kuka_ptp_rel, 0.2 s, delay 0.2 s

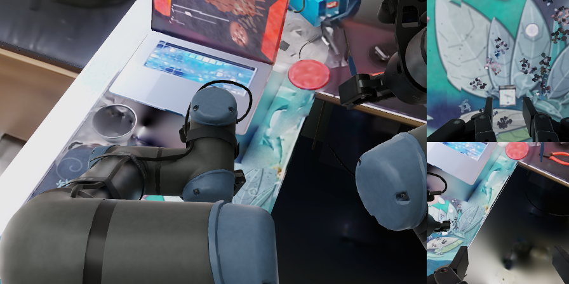R joints -72 -54 -113 -76 83 16, 375 -254 405, 46 1 -89, -1 -100 -2, 87. L joints -101 -103 -121 -45 92 -18, 450 -13 44, 2 3 -100, 10 -99 -2, 34. Camera -106 61 982, 60 -9 -79, -14 -99 0

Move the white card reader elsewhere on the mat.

R: GRIP(87.6)
L: PTP_REL {A1 -0.04, A2 -1.01, A3 -0.34, A4 1.36, A5 0.00, A6 -0.04}
L: GRIP(34.2)
